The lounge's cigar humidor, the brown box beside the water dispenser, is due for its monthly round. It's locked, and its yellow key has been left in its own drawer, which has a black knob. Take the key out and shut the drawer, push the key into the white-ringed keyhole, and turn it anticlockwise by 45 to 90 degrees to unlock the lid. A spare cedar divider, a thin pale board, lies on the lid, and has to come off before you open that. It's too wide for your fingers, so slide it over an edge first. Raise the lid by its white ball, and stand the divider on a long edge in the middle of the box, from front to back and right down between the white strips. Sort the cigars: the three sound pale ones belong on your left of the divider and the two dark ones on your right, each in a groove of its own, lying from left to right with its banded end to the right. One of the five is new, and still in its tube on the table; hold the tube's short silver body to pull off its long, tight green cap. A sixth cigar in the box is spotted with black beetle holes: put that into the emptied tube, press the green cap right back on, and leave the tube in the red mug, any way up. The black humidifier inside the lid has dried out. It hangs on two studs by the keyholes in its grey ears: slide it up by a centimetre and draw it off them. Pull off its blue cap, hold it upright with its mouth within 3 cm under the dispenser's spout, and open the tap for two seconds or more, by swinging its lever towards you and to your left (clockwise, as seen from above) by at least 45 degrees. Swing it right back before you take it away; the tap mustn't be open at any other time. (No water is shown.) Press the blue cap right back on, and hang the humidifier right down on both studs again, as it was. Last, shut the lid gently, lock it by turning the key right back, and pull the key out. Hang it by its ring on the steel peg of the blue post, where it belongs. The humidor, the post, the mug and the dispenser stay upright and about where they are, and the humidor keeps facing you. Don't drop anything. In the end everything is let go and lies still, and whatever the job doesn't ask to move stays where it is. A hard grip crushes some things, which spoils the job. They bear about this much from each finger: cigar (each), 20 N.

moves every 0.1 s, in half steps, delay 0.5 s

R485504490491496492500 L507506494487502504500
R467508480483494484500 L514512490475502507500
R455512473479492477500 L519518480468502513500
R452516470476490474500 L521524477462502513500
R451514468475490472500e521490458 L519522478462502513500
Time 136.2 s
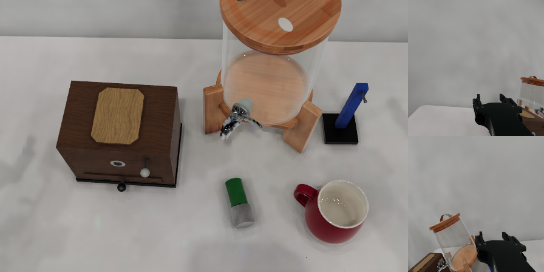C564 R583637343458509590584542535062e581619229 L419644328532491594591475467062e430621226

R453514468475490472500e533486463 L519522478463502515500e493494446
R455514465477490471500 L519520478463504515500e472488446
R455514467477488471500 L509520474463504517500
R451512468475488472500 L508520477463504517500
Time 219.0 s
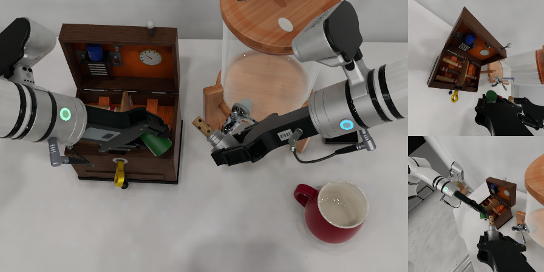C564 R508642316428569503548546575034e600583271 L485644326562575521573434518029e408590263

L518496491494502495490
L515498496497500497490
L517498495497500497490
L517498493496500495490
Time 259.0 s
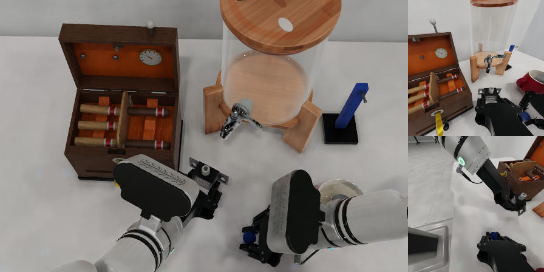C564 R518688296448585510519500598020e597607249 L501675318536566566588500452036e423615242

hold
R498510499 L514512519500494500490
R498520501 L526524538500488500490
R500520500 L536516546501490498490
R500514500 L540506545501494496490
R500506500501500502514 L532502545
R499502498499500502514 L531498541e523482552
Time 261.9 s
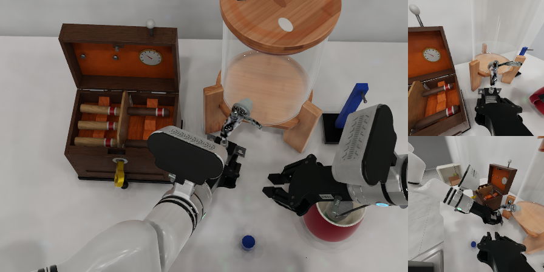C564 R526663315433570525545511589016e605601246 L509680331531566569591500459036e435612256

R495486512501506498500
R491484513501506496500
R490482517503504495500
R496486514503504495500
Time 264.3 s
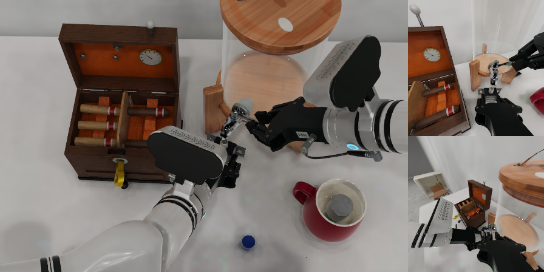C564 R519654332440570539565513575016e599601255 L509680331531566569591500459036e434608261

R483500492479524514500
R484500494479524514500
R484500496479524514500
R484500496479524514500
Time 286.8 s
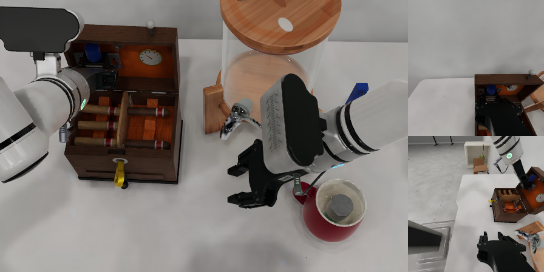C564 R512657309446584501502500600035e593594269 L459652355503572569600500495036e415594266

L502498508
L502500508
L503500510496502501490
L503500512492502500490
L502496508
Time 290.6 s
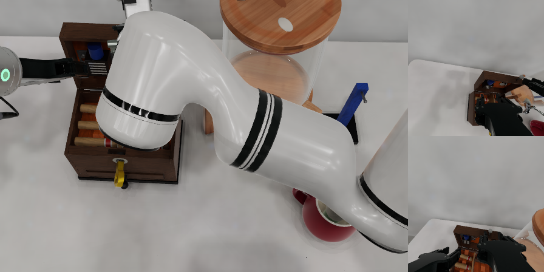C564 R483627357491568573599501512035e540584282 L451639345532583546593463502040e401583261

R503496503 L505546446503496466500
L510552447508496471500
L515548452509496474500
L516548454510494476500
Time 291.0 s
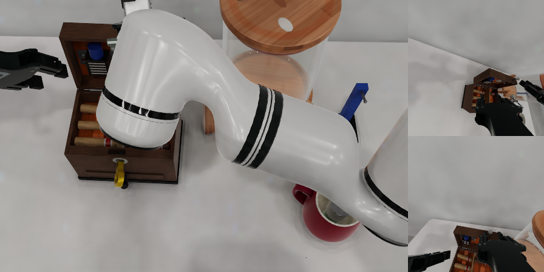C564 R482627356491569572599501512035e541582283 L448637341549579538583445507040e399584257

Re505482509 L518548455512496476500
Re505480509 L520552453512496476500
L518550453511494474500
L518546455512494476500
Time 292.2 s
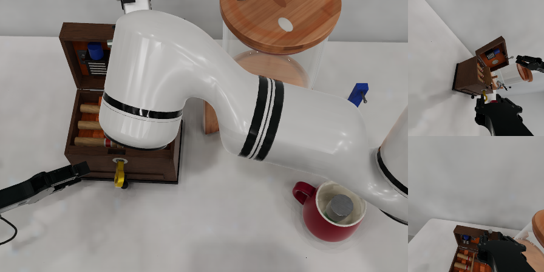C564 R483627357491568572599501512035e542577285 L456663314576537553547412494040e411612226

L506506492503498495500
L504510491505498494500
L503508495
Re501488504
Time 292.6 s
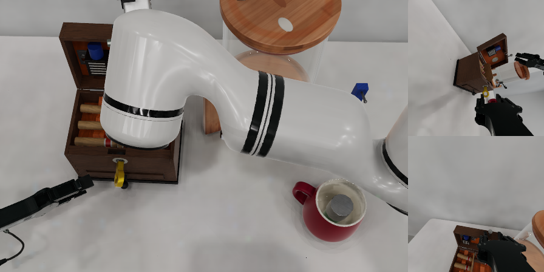C564 R483627357491568573599500512035e542576285 L457666312578533554543410492040e414614225

Re501488504 L501496504
hold
hold
hold
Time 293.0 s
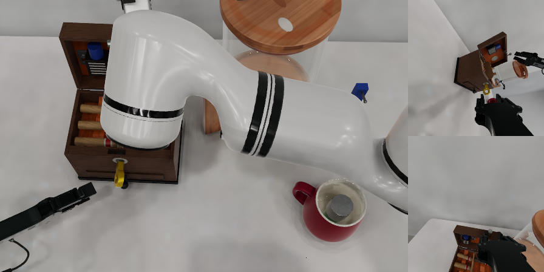C564 R483627357491568572599500512035e542575286 L458668310578530555541409491040e415615225

hold
hold
hold
hold
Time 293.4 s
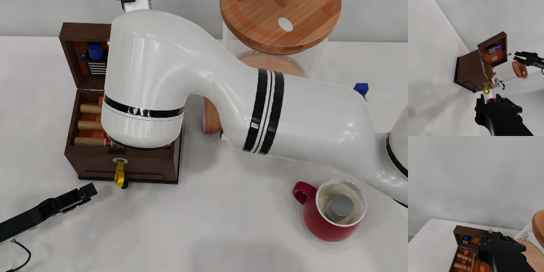C564 R483627357491568573599500512035e543575286 L458667310578529555541409491040e415615226

R498512513
R497526526
R499534532
R496534530499498498500
R497520518499498498471
R497508503500500500471
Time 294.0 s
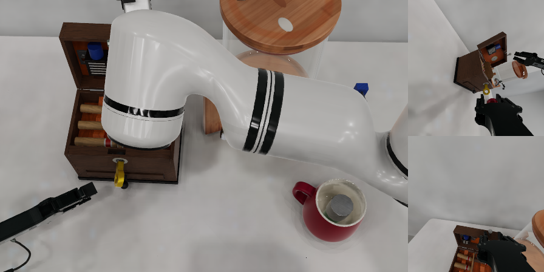C564 R482627358490568573599501512035e542575286 L458667310578529555541409490040e415615226

R498502499500500500482
R502504499500500500493
R501504498500500500493
R502502499498500499493
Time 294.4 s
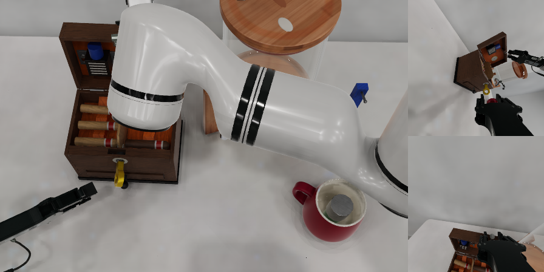C564 R482633364491568573599500513024e541576285 L458667310578529555541409490040e415615226

R499500469493496498490
R499498438487494498490
R500500448489494499490
R500508448489494499490
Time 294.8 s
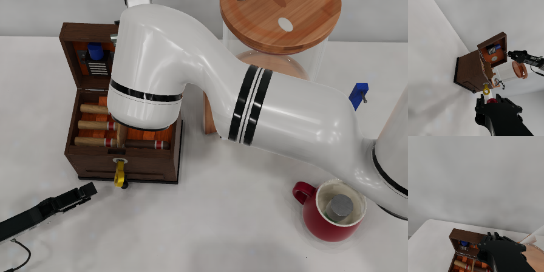C564 R482633364490568573599500513014e541576285 L458667310578529555541409490040e415615226

R498512436487492498490
R499514438485492498490e512494505
R499522440485492498490
R498530436486492496490
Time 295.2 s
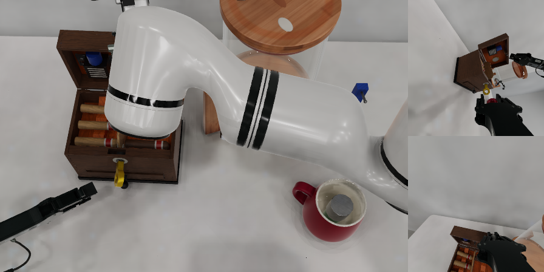C564 R481632355488572568599500517014e543575286 L458667310578529555541409490040e415615226

R500530442486492496490
R500538442486492496490
R500546442486492496490
R500544448486492496490
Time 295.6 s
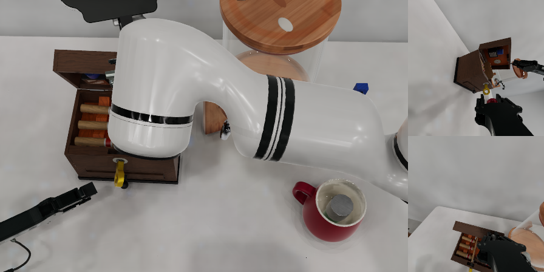C564 R481634344486578562598501521014e545576286 L458667310578529555541409490040e415615226

R500550456486492496490
R500556458486490496490
R502554462488492495490
R502554472488494495490e501508498
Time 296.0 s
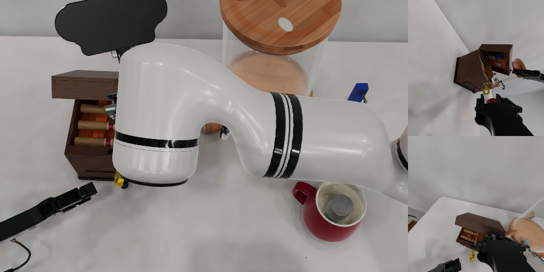C564 R480641333485583554596500526014e546578286 L458667310578529555541409490040e415615226

R502566470486492494490e499508496
R503544482493494496490
R503534489495496497490
R504540491493496496490
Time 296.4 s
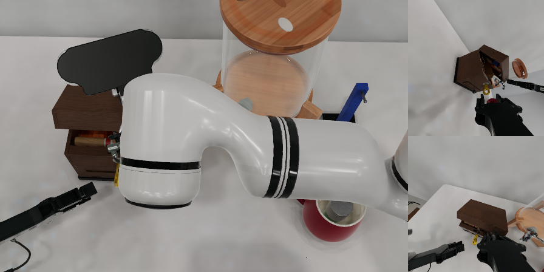C564 R480652323484588544595500533014e546582285 L458667310578529555541409490040e415615226

R504540491493496496490
R503530495493498498490
R503516497496498499517e499490504
R504506499498500499517e502488506
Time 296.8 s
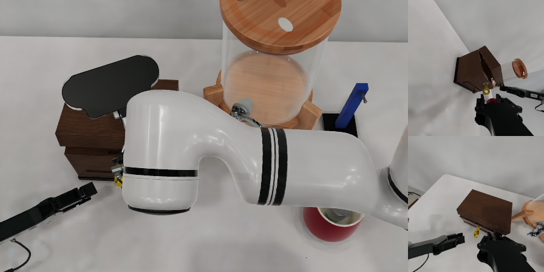C564 R480660320485591539593500536014e545583284 L458667310578529555541409490040e415615226

R502500501502500499514
R499498502
hold
hold
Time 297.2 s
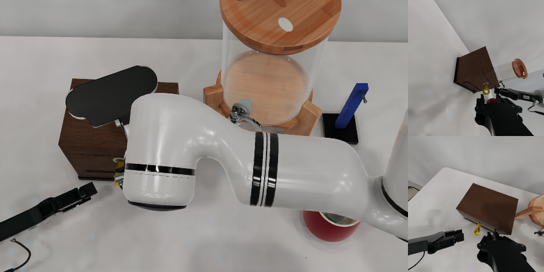C564 R480666319486593534593500538022e545584283 L458667310578529555541409490040e415615226

hold
R503480495
R505462488
R516452485506488500500
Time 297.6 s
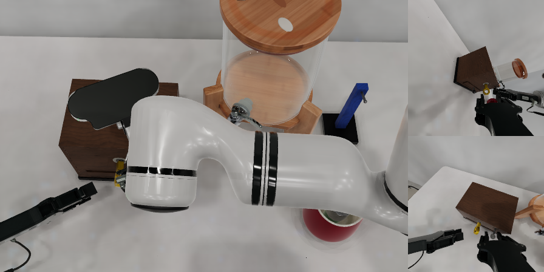C564 R480666319486593535593500538029e545583284 L458667310578529555541409490040e415615226

R529450483513478501500
R542466488517474501500
R544480494519470501500
R546486493521468500500
R542484494521468502500
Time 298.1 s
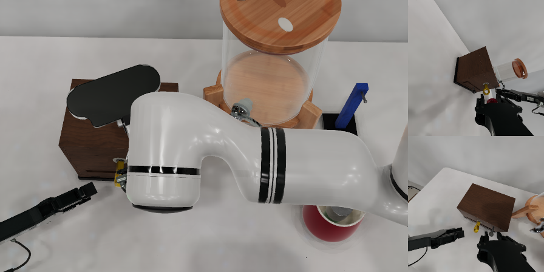C564 R482658316483592536590499543029e551582285 L458667310578529555541409490040e415615226

R543486492520468503500
R544486494520470503500
R541486492521472500500
R541484490521470500500
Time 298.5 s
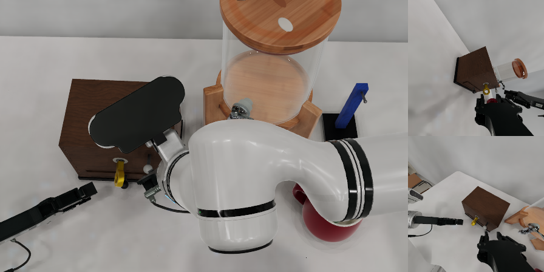C564 R489654314475587543580494559029e563581286 L458667310578529555541409490040e415615226

R537486490523472502500
R538486493525476501500
R530488487527476501500
R526488488529478500500e564530442
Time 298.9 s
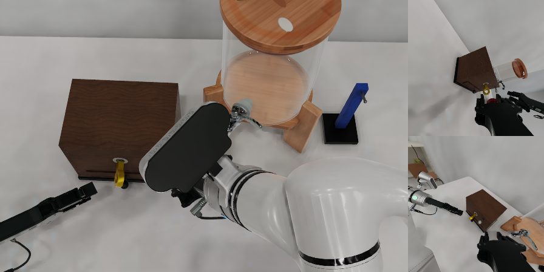C564 R497651313464579549565484574030e579580284 L458667310578529555541409490040e415615226

R523490487529480500500e563538430
R523490487530482502500
R523490487532482501500
R523492485531482499500
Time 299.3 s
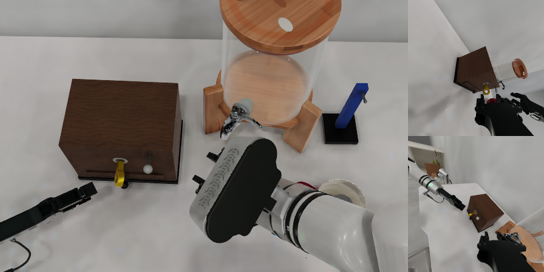C564 R503647311452567556548467581030e596581275 L458667310578529555541409490040e415615226

R523492487530482497500
R523492487530480497500e544518394
R522494490527482499500e535520390
R525494493521488502500
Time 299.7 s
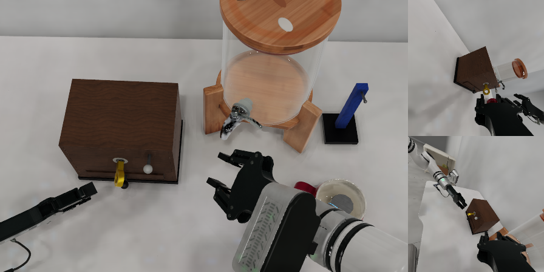C564 R507644310444555562538451578030e606585263 L458667310578529555541409490040e415615226

R515498494513494501500
R507504496
hold
R496498499
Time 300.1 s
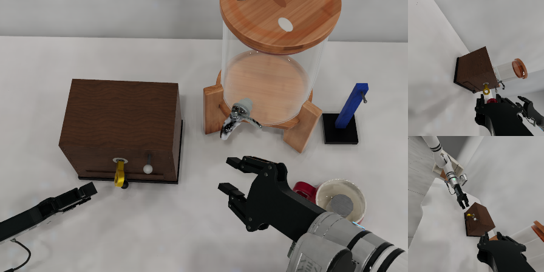C564 R510641307435542564526434570030e614588247 L458667310578529555541409490040e415615226

R496496499
R498498501
hold
hold
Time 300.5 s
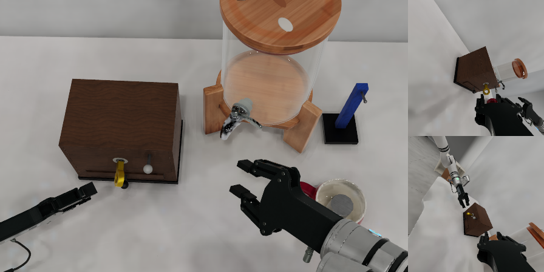C564 R512641307434538564525430567030e616590237 L458667310578529555541409490040e415615226

hold
L520508513503500497500
L538514524507500494500
L535508519505502494500
L528504519
L524508520503500497500
L523506516
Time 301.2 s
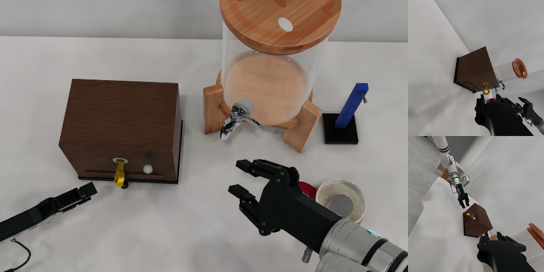C564 R512641307433538564525430567030e616590237 L460669312578528556540409489040e417615228

L520502513
L518502512
L515504510
L513504509
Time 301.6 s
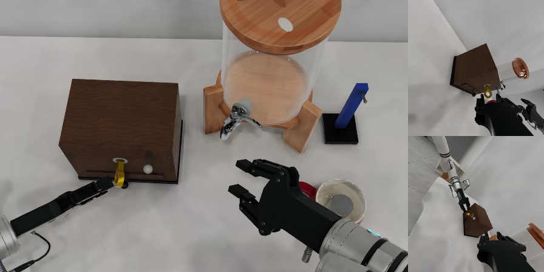C564 R512641307433538564525430567030e616590237 L465671315579525556538408487040e419616233

L508504506500500500460
L503502503500500500460
L501500502500500500472
L501500502500500500474
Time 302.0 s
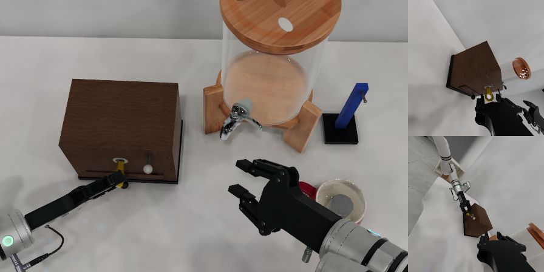C564 R512641307433538564525430567030e616590237 L468671317579524556537408486040e421616235

L501500502500500500474
L500500500500500500474
L501498502495498512490
L499498502488498524490
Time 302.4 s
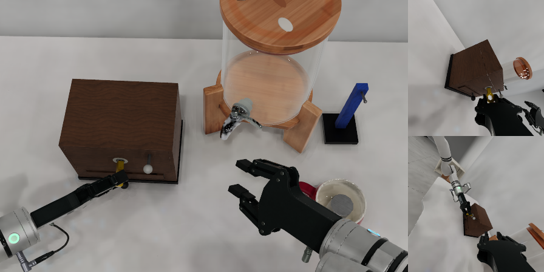C564 R512641307433538564525430567030e616590237 L469671318579524556537408486026e422616236

L496498501487498533490
L494498500485498535490
L494500500495498539490e459480466
L494502500501500541490e462480476
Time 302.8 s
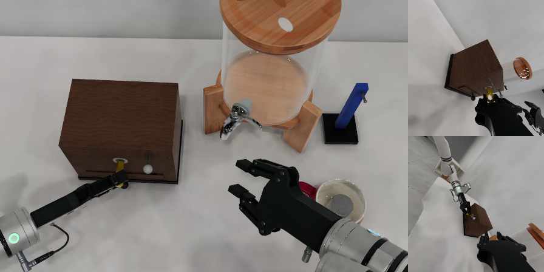C564 R512641307433538564525430567030e616590237 L469671318578530555542410490026e420616232

L492500500503500541490
L492502500506502542490
L494500500506502542490
L494500502504500543490
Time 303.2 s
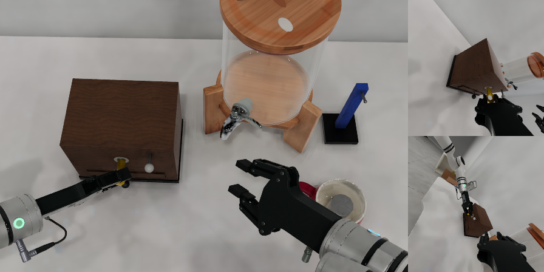C564 R512641307433538564525430567030e616590237 L469671318569550552560420498026e417616224

L493500504504502543490
L493500504504502543490
L495500506503500541490
L495498506503500541490
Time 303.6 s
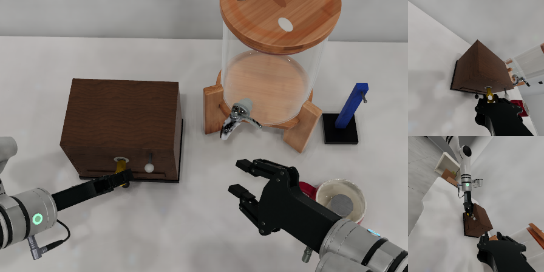C564 R512641307433538564525430567030e616590237 L469671318550569553582443497026e414614223

L495498504503500541490
L497498503503500541490
L497498503503500541490
L497498503503500541490e528496561
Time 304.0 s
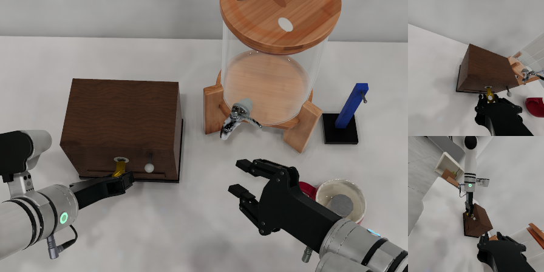C564 R512641307433538564525430567030e616590237 L468671318531578554594466496026e419616227

L497498503502500537490e519488565
L495496506504502534490
L497498503501500518490
L499498502e504496513
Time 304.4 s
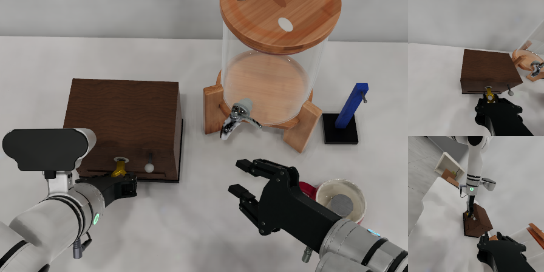C564 R512641307433538564525430567030e616590237 L468672318505583555600497495026e428619236

hold
hold
hold
hold
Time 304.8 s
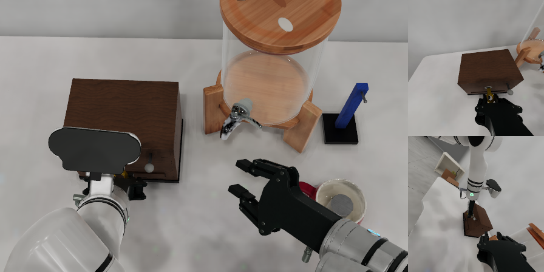C564 R512641307433538564525430567030e616590237 L468671318491582556599514495026e433618243

hold
hold
L499500502500500494490
L501502502501500487490
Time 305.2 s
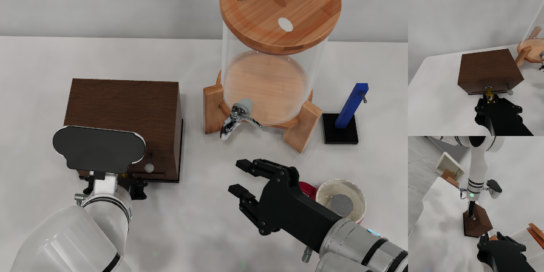C564 R512641307433538564525430567030e616590237 L468671318491582556599515495026e432618244

L500502500500500485490
L500502500498500486490e459484508
L500502492497500490490e463482515
L498502486
L499502482
L499502482
L499502488e488492508
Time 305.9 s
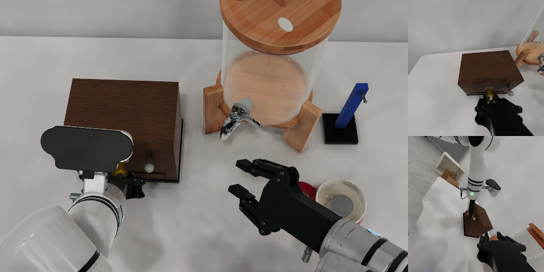C564 R512641307433538564525430567030e616590237 L468671318499583556600505495026e428617243

L500502492e491492511
hold
hold
L499502496
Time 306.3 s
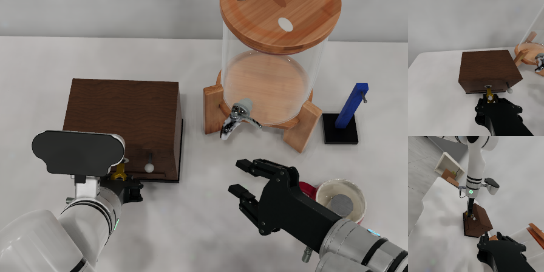C564 R512641307433538564525430567030e616590237 L468671316499583556600504494026e425615244

hold
hold
hold
hold
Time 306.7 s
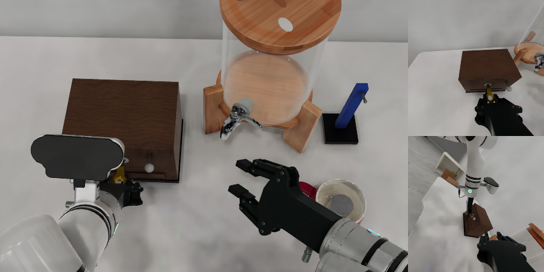C564 R512641307433538564525430567030e616590237 L468671315500583556600504494026e423615244

hold
L499500488
L499498473
L505488467495494491490
L514480469489490484490
L526470476485488475490e501496512
L536466479483486470490e500492521
L535460484485486469490
L534462482483486470490
L536464481483486470490
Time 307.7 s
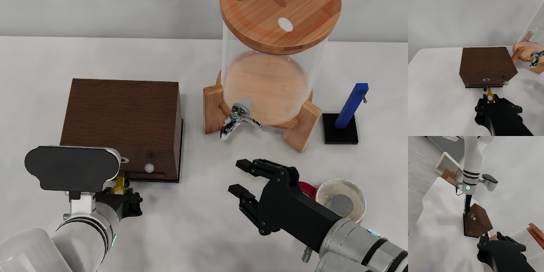C564 R512641307433538564525430567030e616590237 L469669309502585553600499498026e423615243

L538464481483486470490
L538462481483486470490e496492516
L537462483482488468490e490490515
L533464491483490470490
